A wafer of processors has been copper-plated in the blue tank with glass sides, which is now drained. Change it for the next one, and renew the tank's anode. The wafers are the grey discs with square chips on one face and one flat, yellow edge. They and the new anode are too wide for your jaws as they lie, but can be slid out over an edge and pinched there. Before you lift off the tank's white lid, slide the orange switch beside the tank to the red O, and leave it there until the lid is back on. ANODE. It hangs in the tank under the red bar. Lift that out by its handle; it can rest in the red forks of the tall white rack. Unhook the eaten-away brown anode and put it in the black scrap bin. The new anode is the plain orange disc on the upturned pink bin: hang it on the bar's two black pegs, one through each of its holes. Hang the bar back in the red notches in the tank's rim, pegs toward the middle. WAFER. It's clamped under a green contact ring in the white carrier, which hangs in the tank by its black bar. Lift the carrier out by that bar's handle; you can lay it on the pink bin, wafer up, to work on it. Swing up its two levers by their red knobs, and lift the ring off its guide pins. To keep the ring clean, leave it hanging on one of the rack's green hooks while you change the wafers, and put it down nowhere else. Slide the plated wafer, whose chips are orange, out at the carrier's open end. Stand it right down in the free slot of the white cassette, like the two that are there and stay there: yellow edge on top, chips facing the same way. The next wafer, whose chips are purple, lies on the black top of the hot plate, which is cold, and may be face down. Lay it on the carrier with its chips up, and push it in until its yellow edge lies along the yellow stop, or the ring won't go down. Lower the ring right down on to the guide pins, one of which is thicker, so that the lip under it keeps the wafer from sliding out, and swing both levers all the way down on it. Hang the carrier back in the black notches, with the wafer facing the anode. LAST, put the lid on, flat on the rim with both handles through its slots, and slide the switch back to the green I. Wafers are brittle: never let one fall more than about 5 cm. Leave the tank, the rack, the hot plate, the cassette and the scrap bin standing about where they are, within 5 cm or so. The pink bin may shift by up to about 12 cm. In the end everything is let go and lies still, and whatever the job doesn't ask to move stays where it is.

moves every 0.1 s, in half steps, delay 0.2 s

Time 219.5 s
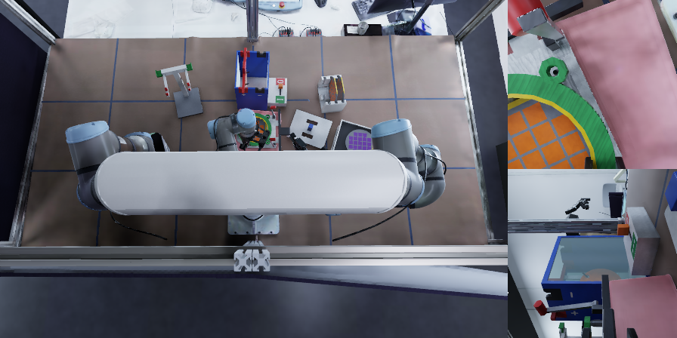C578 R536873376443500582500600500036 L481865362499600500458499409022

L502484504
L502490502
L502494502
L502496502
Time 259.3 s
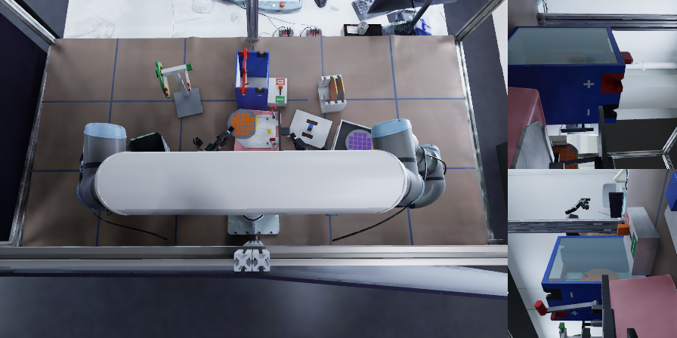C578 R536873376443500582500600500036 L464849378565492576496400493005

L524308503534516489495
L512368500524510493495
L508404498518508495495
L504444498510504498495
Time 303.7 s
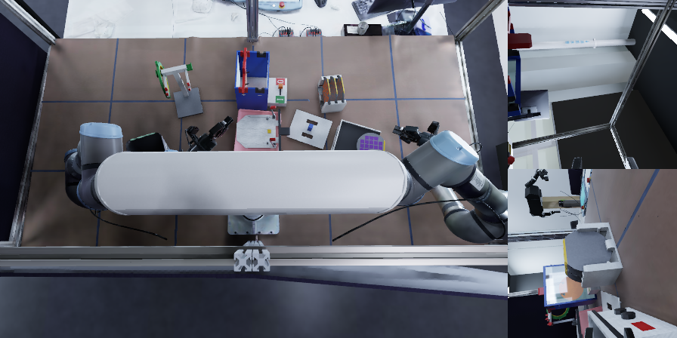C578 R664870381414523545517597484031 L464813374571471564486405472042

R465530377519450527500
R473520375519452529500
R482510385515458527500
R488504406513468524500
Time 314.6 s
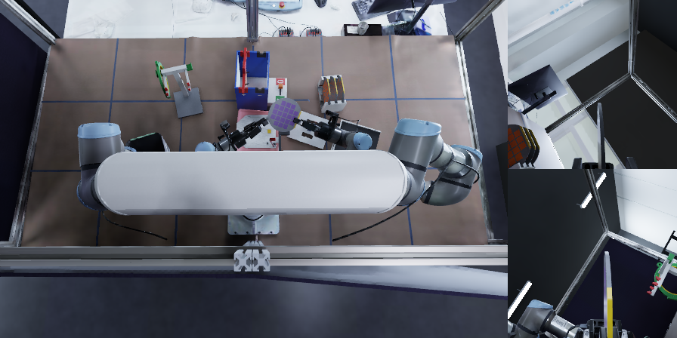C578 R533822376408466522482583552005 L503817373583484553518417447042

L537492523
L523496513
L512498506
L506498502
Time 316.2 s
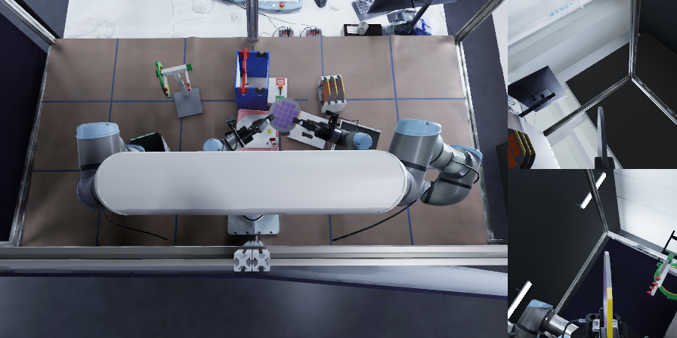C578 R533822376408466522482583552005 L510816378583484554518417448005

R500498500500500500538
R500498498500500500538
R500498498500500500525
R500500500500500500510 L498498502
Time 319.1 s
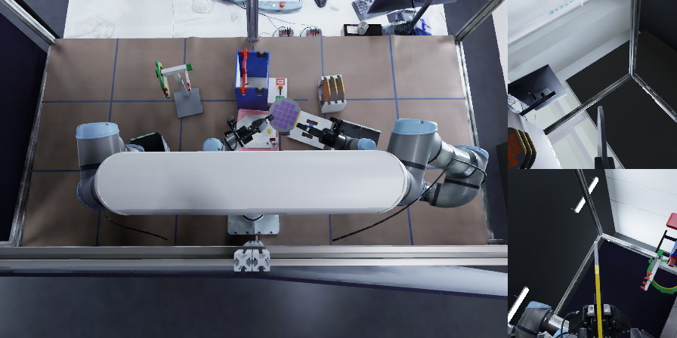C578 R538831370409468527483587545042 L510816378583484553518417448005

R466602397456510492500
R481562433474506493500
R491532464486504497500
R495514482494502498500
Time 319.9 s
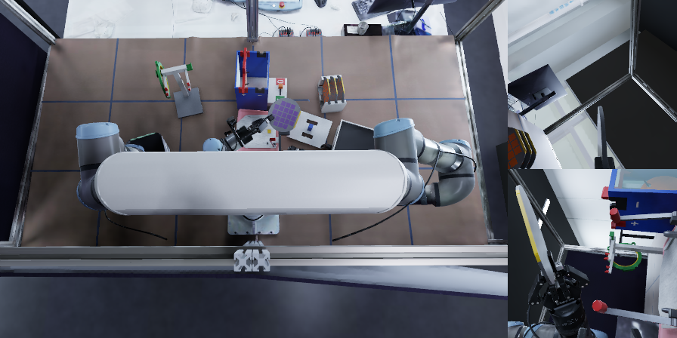C578 R530850352411482541489598519042 L510816378583484553518417448005

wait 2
R501510514496504498500
R502540544488518496500
R507580584478538493500
R517616619470556489500
R529634637465568487500
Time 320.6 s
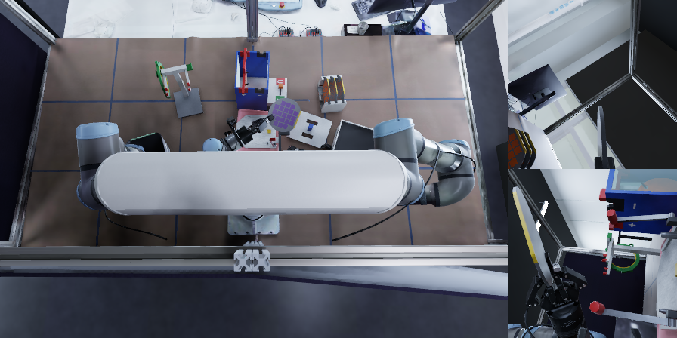C578 R530852353412483544490598517042 L510816378583484553518417448005

R537630631468570489500
R538606605476560491500
R529572571484544495500
R520542541492526496500
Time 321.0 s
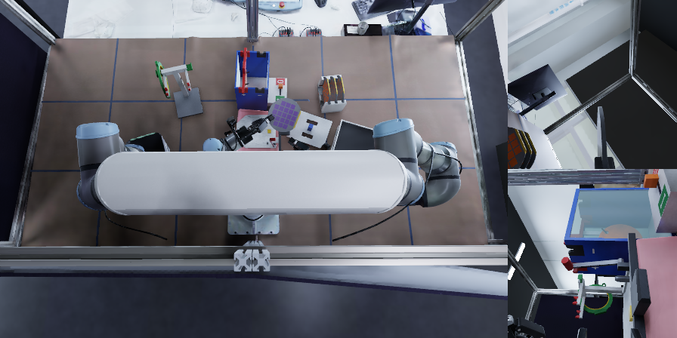C578 R533866368425495566498600505042 L510816378583484553518417448005

R511524522496514498500
R504512510498506500500
R502508504
R500504502
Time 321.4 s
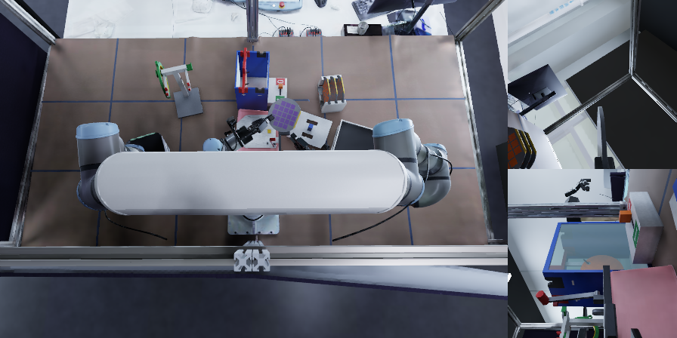C578 R536873375435499576500600501042 L510816378583484553518417448005

hold
hold
hold
hold
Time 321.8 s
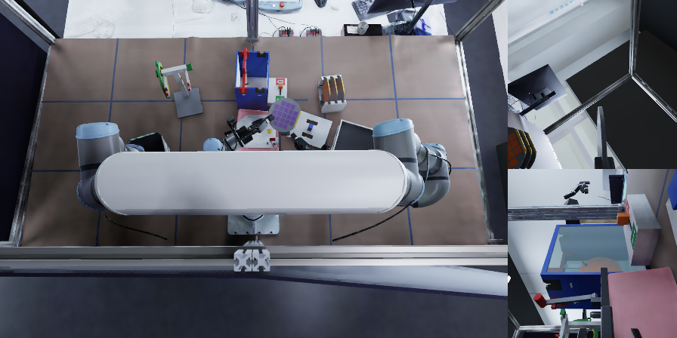C578 R536873375436500576500600500042 L510816378583484553518417448005

hold
L488510500494496496495
L456538506479488485495
L410576509459478472495
L360610511440468458495
L322634511430460449495
L310636507430458447495
L334612502442464452495
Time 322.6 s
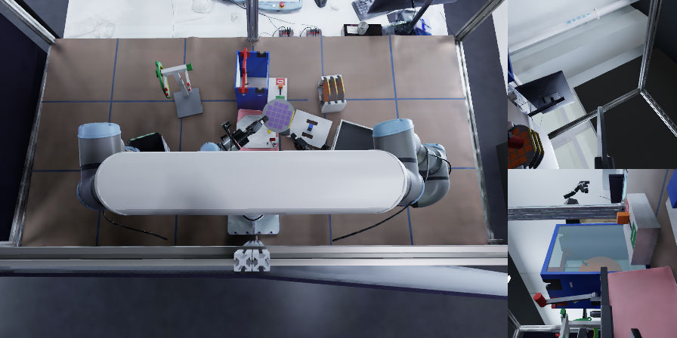C578 R536873375435500576500600500042 L501824379577485562513409461005

L382578499461474465495
L426546499477484479495
L460524498488492488495
L480512499494496494495
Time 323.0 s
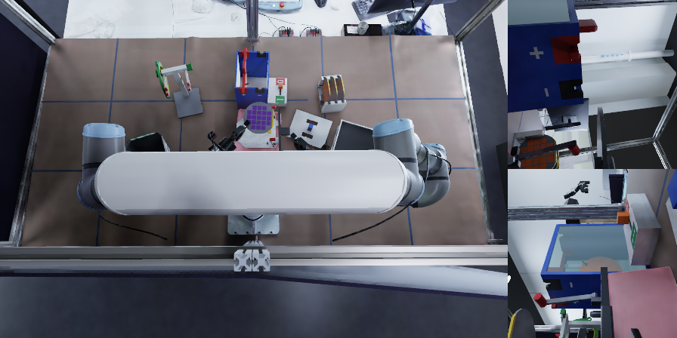C578 R536873375435500576500600500042 L481838379564488576498401486005

L492506500
L496502500
hold
hold
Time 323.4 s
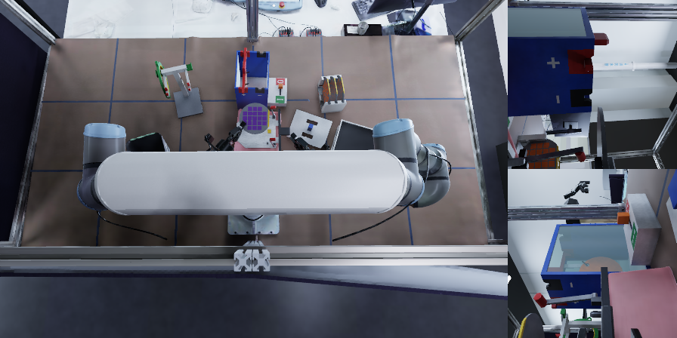C578 R536873375435500576500600500042 L478840379562489578495401490005

L472554491494498504495
L409652474484496509495
L373700465478494511495
L385678468480494511495
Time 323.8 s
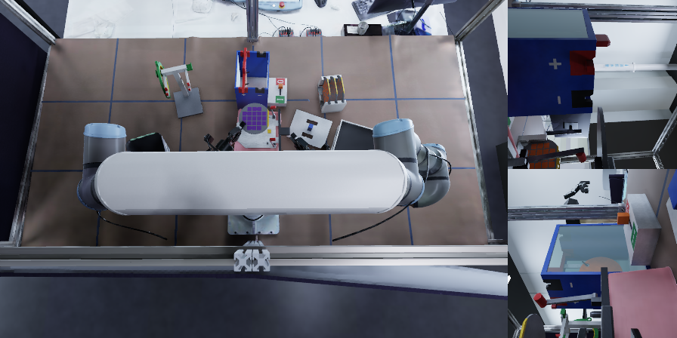C578 R536873375435500576500600500042 L477842379561490578495401491005

L413628477486496507495
L447572486492498504495
L474536493
L488518496
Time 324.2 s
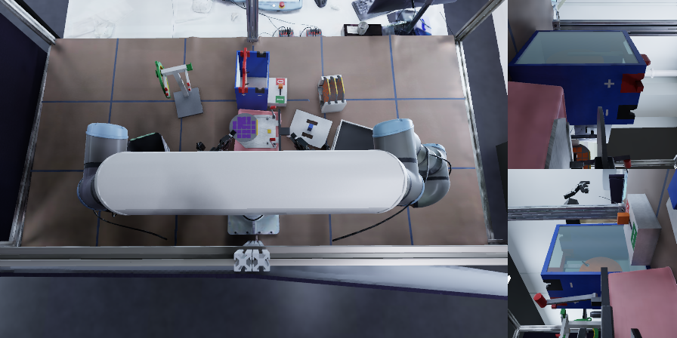C578 R536873375435500576500600500042 L464862375560498580499400499005

L494510498
L498504500
hold
hold
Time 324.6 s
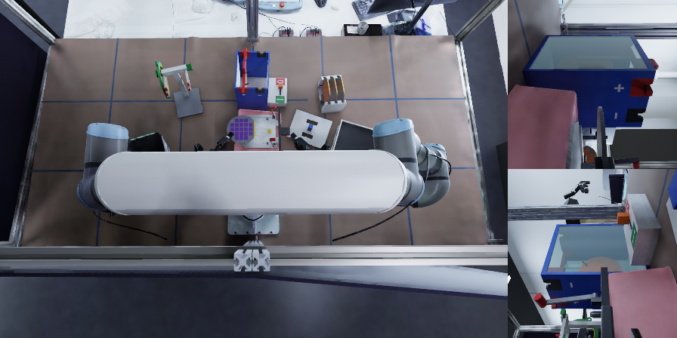C578 R536873375435500576500600500042 L461865375560500580499400500005

hold
hold
hold
hold
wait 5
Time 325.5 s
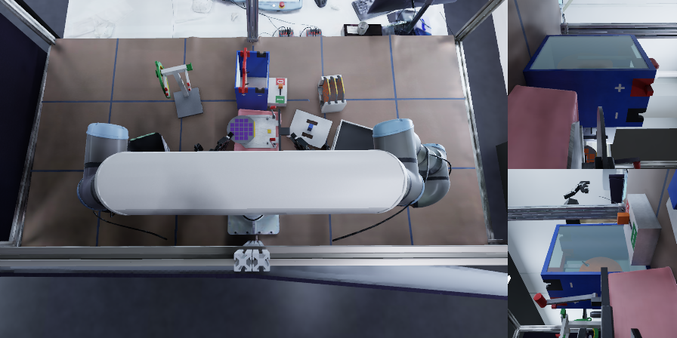C578 R536873375435500576500600500042 L461865375560500580500400500005

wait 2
L500508500
L500512500
L500516500
L498520500
L498520500
L498518500
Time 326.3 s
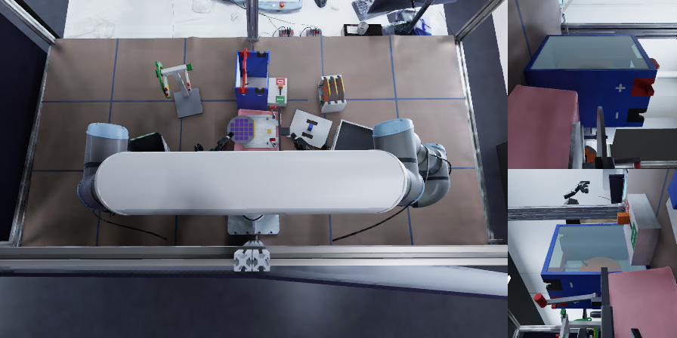C578 R536873375435500576500600500042 L461866375560499580499400500005

L500518500
L500516500
L500514500502500502495
L500514500
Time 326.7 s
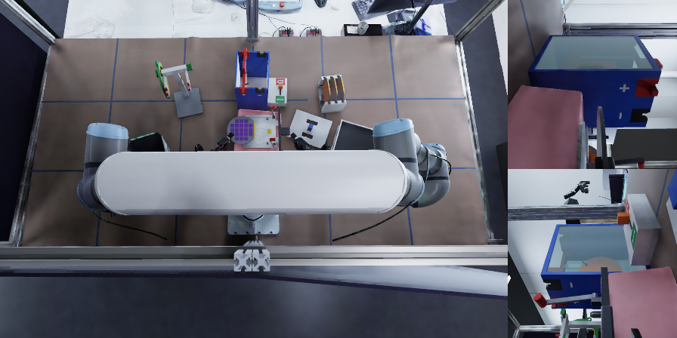C578 R536873375435500576500600500042 L461868375560499580499400500005

L500512498
L500510498
L500510498
L498510498
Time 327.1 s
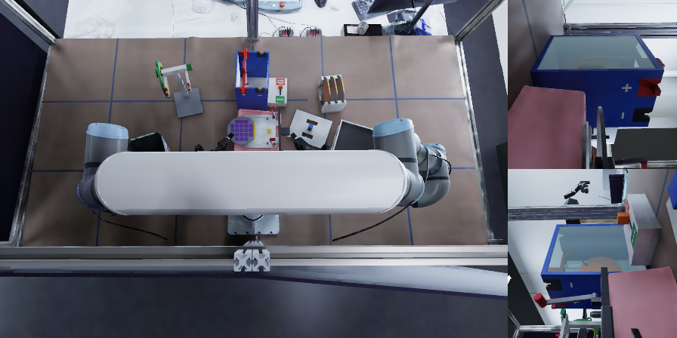C578 R536873375435500576500600500042 L461869375560499580500400499005

L500510498
L500512498
L500512498
L500512498
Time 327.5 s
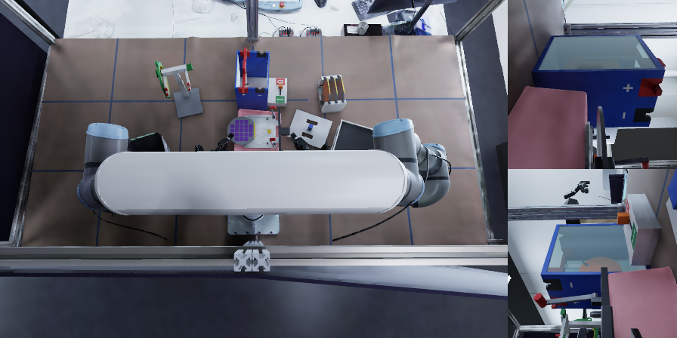C578 R536873375435500576500600500042 L461870375560499580500400499005

L500512498
L500512498
L500510498
L500508498
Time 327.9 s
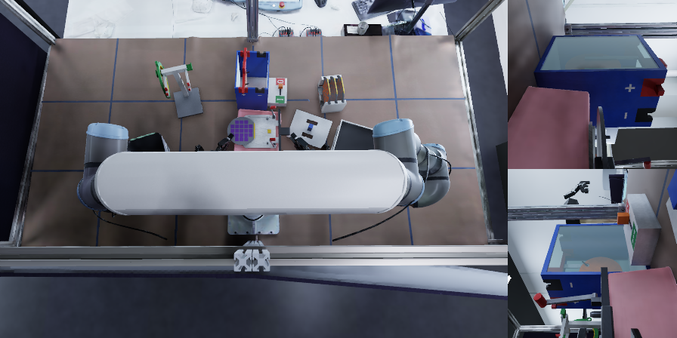C578 R536873375435500576500600500042 L461871375560499580500400499005

L500506498
L500504498
hold
L500502500500500500537
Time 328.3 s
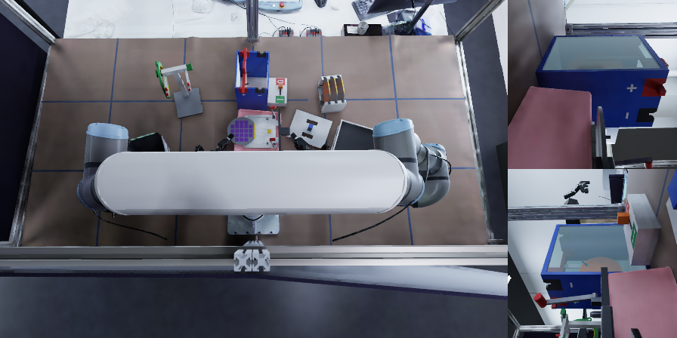C578 R536873375435500576500600500042 L461872375560499580500400499005

L500502500500498500537
L500502500500498500537
L500500500500500500537
L500500500500500500529
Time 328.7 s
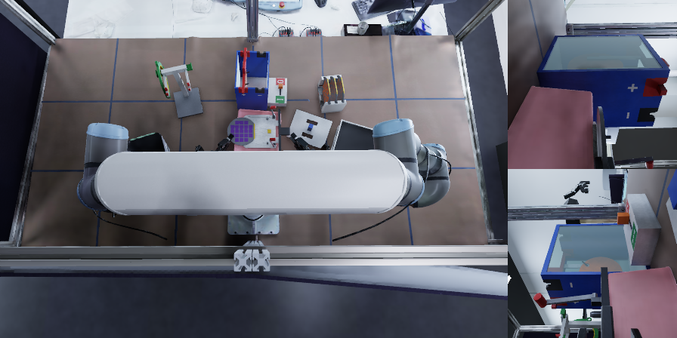C578 R536873375435500576500600500042 L461872375559499580500400499009

L500500500500500500515
hold
hold
hold
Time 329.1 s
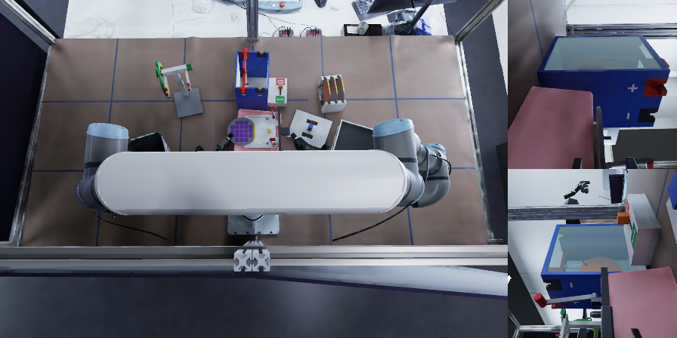C578 R536873375435500576500600500042 L461872375559499581500400499042

L487500482
L464498453
L452498438
L458496446
L470496461
L483498477
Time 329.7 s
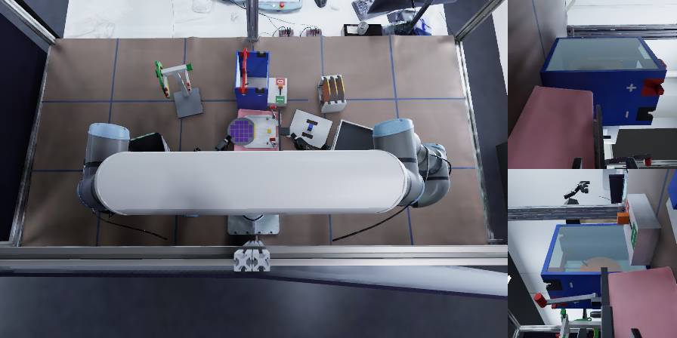C578 R536873375435500576500600500042 L458873371559499581500400499042

L492498488
L496498494
hold
hold
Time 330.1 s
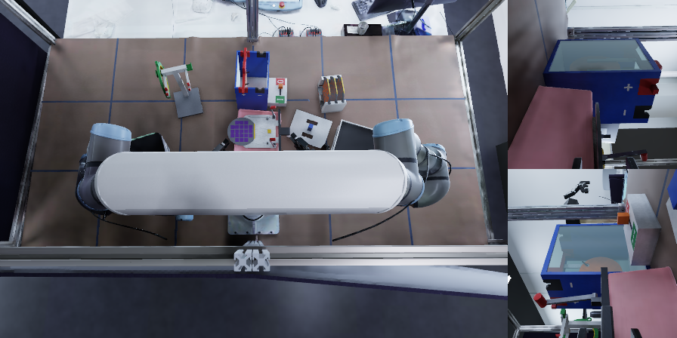C578 R536873375435500576500600500042 L455872367559499581500400499042

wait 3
L492482512496492492500
L467444533487470474500
L440412548478448457500
L430408547476442453500
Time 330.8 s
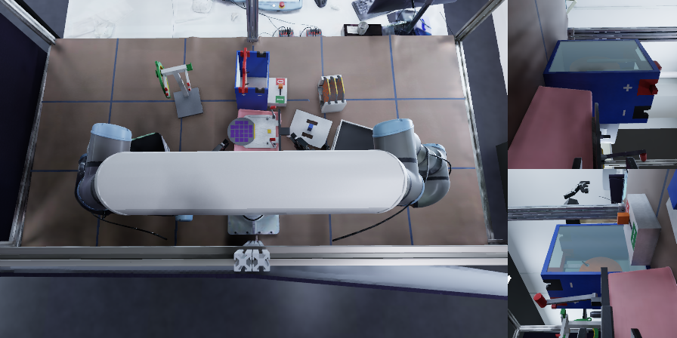C578 R536873375435500576500600500042 L455872367558499581499400499042

L441428534480452461500
L459454520487468472500
L476476509493482484500
L490490504496492492500
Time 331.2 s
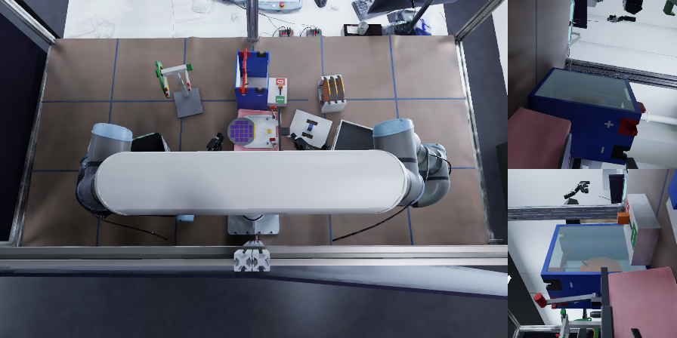C578 R536873375435500576500600500042 L448862372540498592482402506042

L496496502
hold
hold
L498496502500498498500
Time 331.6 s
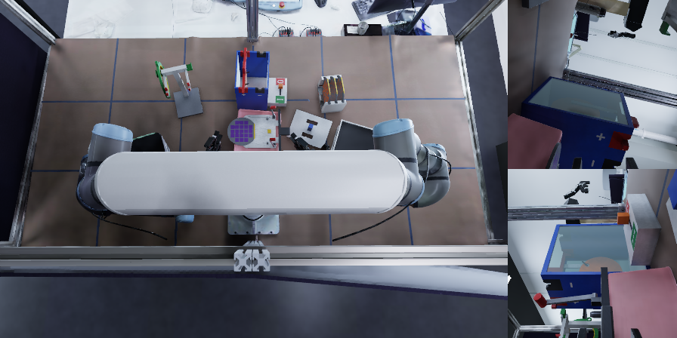C578 R536873375435500576500600500042 L446860373535498594477403507042

L490490512500492492500
L477478529497482480500
L462466548495470468500
L442452564490458452500
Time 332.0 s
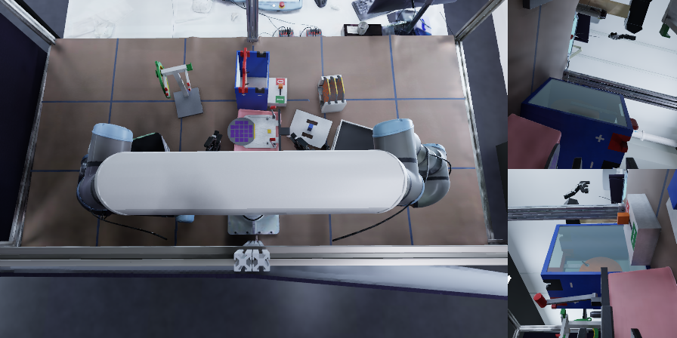C578 R536873375435500576500600500042 L445859374534498594475403507042

L425446577488448438500
L409442582485438423500
L397444582483430411500
L391452576482422399500
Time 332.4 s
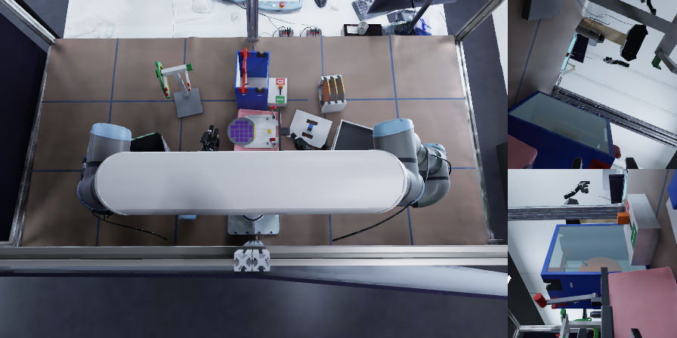C578 R536873375435500576500600500042 L439854380518497598458410505042

L390464564480418387500
L396480548479414379500
L411494531477412373500
L433508515477412369500
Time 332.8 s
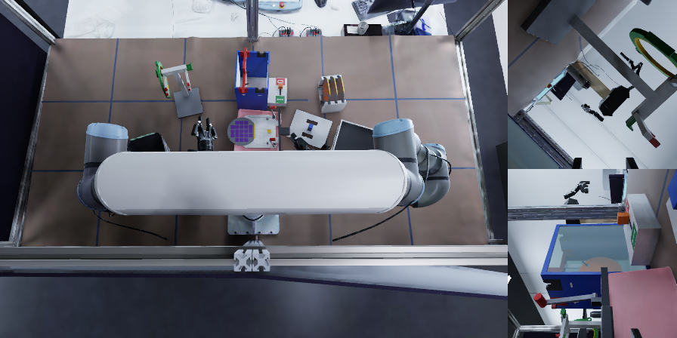C578 R536873375435500576500600500042 L426848390486504599425434493042

L460520498475412367500
L491526484475414367500
L523526471473418369500
L553522462471422373500
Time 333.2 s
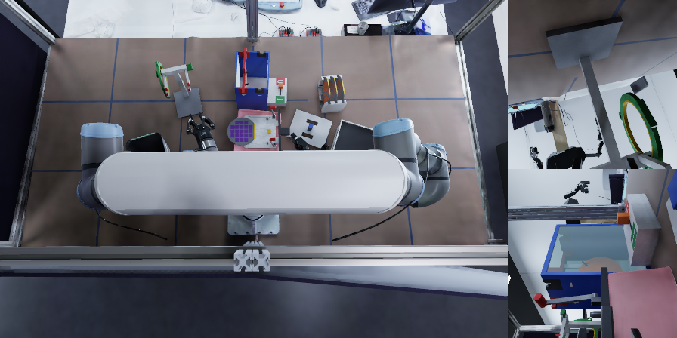C578 R536873375435500576500600500043 L417848392460529587409478465042

L578512457469428379500
L598502452470436385500
L610490452470442395500
L614480452470450405500
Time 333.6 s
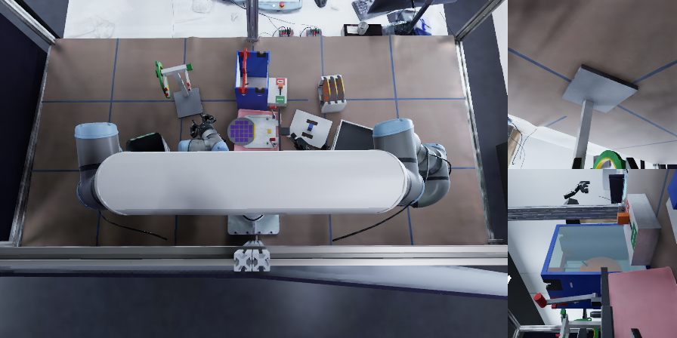C578 R536873375435500576500600500043 L421851388458561567425519436042

L610470456471458419500
L601466460475468431500
L583468467480476447500
L561474478484484461500
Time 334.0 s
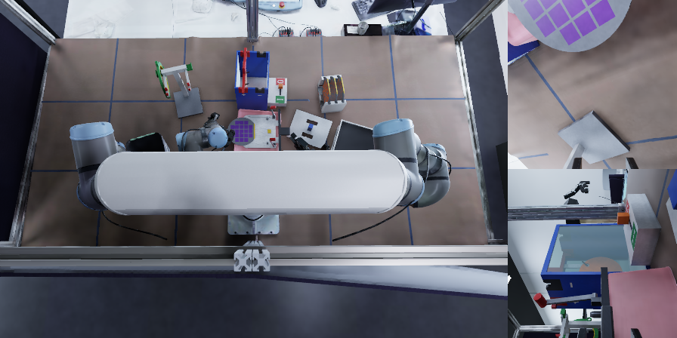C578 R536873375435500576500600500043 L434850382474583550453535419042

L540482486491490476500
L522488493493494486500
L512492500498496494500
L506496502
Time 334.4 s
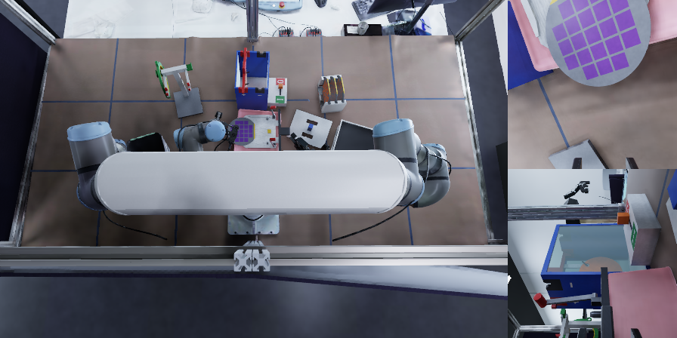C578 R536873375435500576500600500043 L442847378487590542466536413042

L502498504
hold
hold
hold
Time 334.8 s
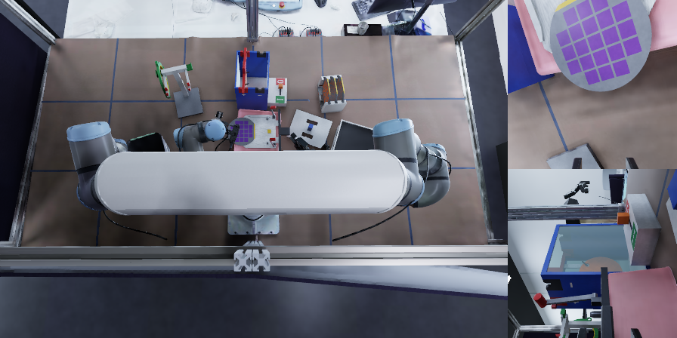C578 R536873375435500576500600500043 L443846378488590541468536412042

hold
L500502502498500498500
L504506500490494496500
L510510500480486491500
L518512499467478487500
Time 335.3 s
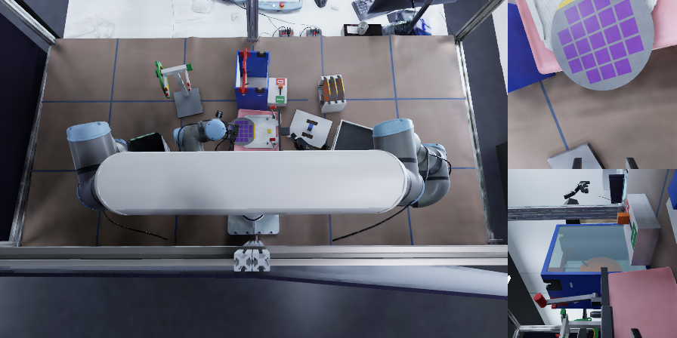C578 R536873375435500576500600500043 L443846379488590541469536412042

L528508499457470482500
L536500501451464478500
L542490502449462476500
L546478504449462476500
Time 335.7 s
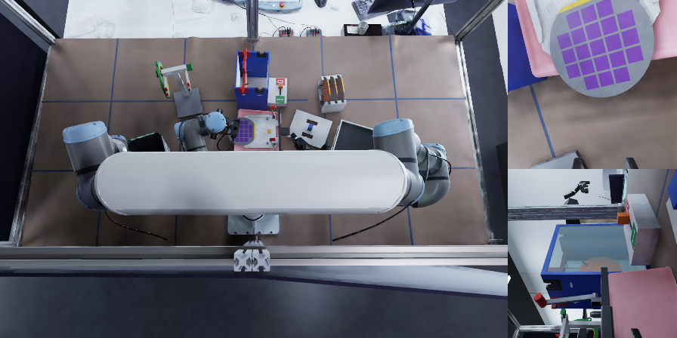C578 R536873375435500576500600500043 L445847379489595530477527406042

L544470504455466478500
L536470505465474481500
L526478503477482487500
L516486501486490493500
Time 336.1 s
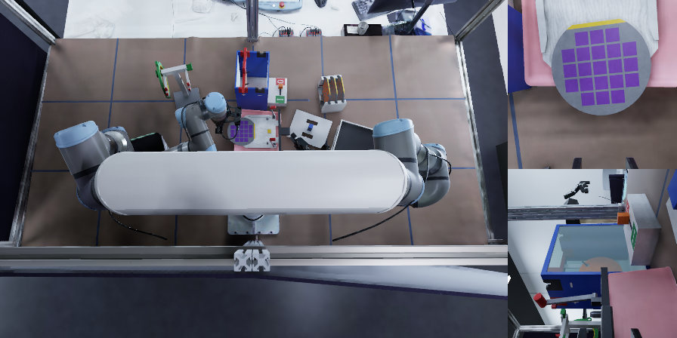C578 R536873375435500576500600500043 L450846379496600508494508401042

L510492500492494496500
L506496498
L502498498
hold
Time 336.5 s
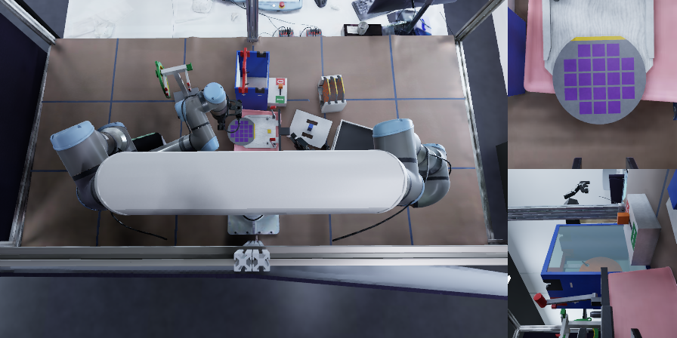C578 R536873375435500576500600500043 L452844380500600501499501400042

hold
hold
hold
L498530500
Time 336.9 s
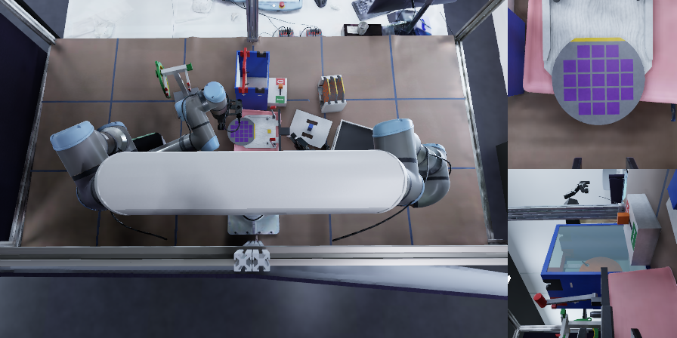C578 R536873375435500576500600500043 L453844380500600500500500400042

L490588500
L486620501
L486610499
L488580496
L492548496
L496526498
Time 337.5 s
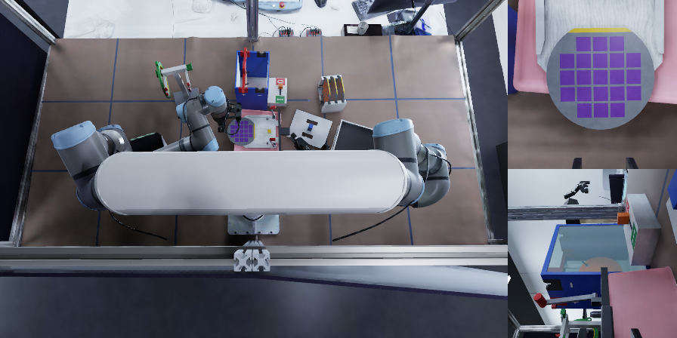C578 R536873375435500576500600500043 L451854380500600500500500400042

L498514498
L500508498
L500504498
hold
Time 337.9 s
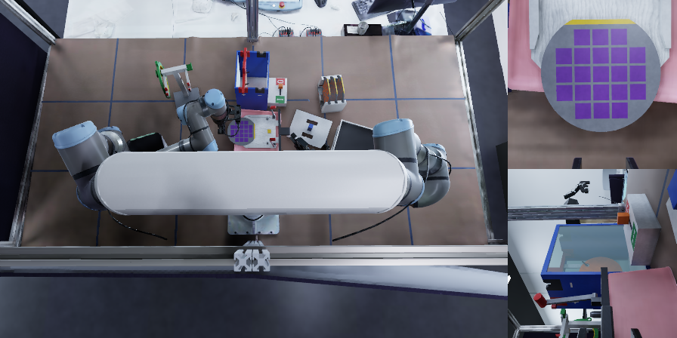C578 R536873375435500576500600500043 L451858380500600500500500400042

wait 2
L498530502
L490588502
L484618501
L486604501
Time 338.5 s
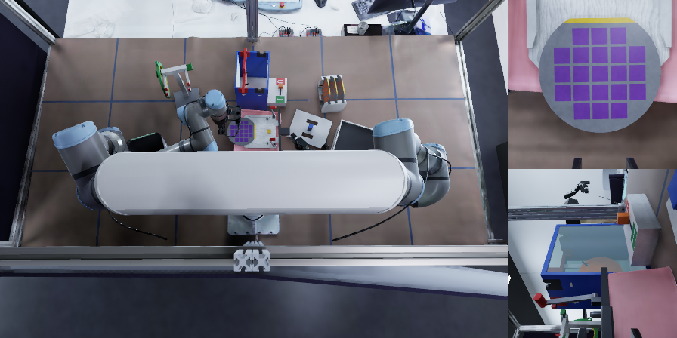C578 R536873375435500576500600500043 L451860380500600500500500400042

L488576498
L492544498
L496522500
L498510500
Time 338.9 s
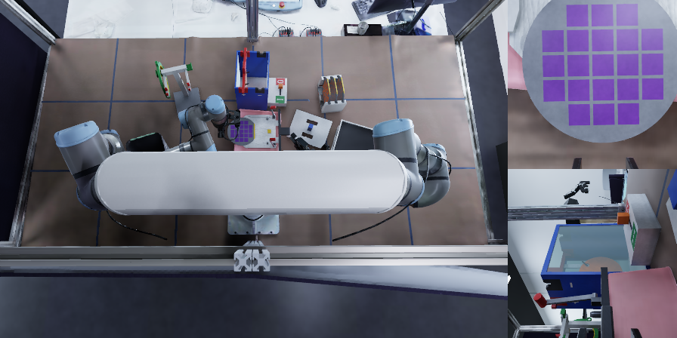C578 R536873375435500576500600500043 L449872380500600500500500400042

hold
hold
hold
hold
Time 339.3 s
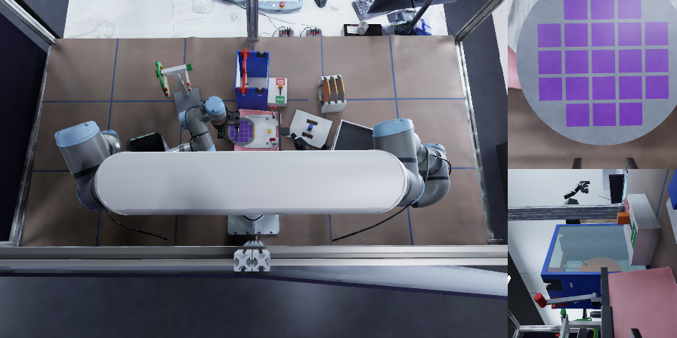C578 R536873375435500576500600500043 L449874380500600500500500400042

hold
L508500500
L516500499
L528500501
L538500501
L544500500
L548500500
L542498500
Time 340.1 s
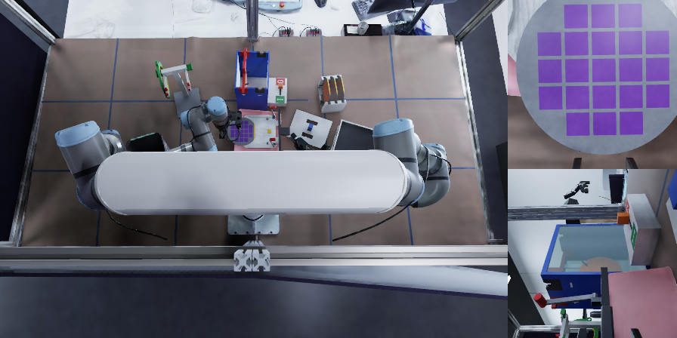C578 R536873375435500576500600500043 L451874380500600500500500400042

L538496501
L532496501
L528494501
L526494501
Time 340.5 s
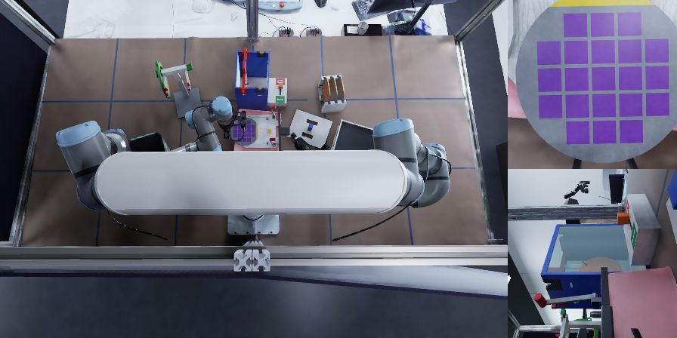C578 R536873375435500576500600500043 L456874380500600500500500400042

L524494501
L524496501
L526498499
L526498499
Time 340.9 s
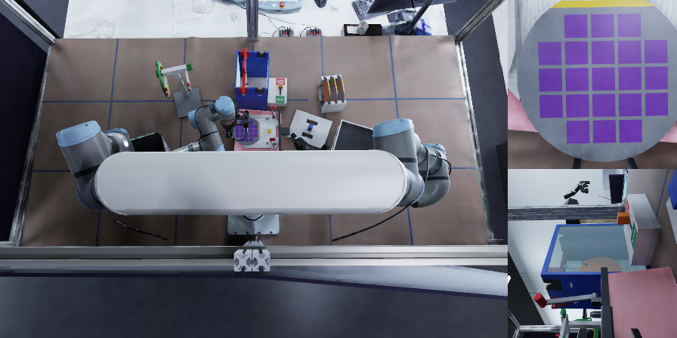C578 R536873375435500576500600500043 L459874380500600500500500400042

L526498499
L526498499
L526500499
L526500499
